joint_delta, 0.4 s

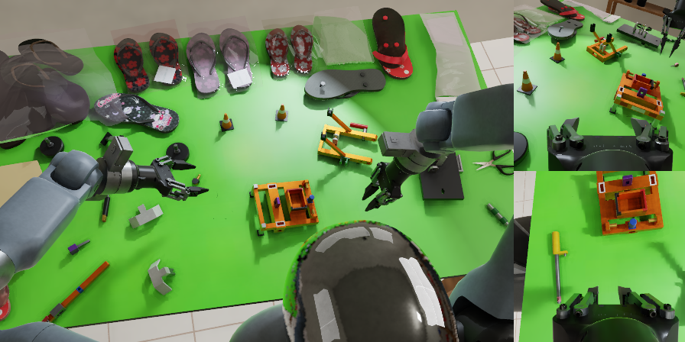R joints -113 -56 35 102 72 5 -32, 376 -237 78, -9 34 -93, 99 -7 -12, 28. L joints -23 -31 81 -83 -69 6 47, 495 140 116, 11 -79 -60, -94 -29 20, 76. Camera -38 104 1206, 43 -8 -90, -18 -98 0

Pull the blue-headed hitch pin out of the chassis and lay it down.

R474489525452461565461501 L542498461577512450527499
